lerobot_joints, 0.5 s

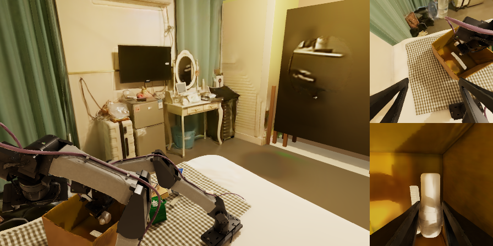R joints 48 141 131 -70 16 28, 382 125 89, 31 -6 -95, 29 -94 16, 39. L joints 45 73 100 -88 30 54, 230 340 361, 65 -6 -76, -25 -96 -13, 90. Camera -439 409 772, 68 -66 -32, -69 -72 0
{"right_j1.pos": 48.1, "right_j2.pos": 141.2, "right_j3.pos": 131.1, "right_j4.pos": -69.8, "right_j5.pos": 15.9, "right_j6.pos": 27.9, "right_grip.pos": 43, "left_j1.pos": 44.8, "left_j2.pos": 73.2, "left_j3.pos": 99.5, "left_j4.pos": -87.8, "left_j5.pos": 30.0, "left_j6.pos": 54.2, "left_grip.pos": 100}

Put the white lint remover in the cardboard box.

{"right_j1.pos": 48.1, "right_j2.pos": 143.1, "right_j3.pos": 125.3, "right_j4.pos": -62.4, "right_j5.pos": 15.9, "right_j6.pos": 28.0, "right_grip.pos": 37, "left_j1.pos": 44.8, "left_j2.pos": 73.2, "left_j3.pos": 99.5, "left_j4.pos": -87.8, "left_j5.pos": 30.0, "left_j6.pos": 54.2, "left_grip.pos": 100}
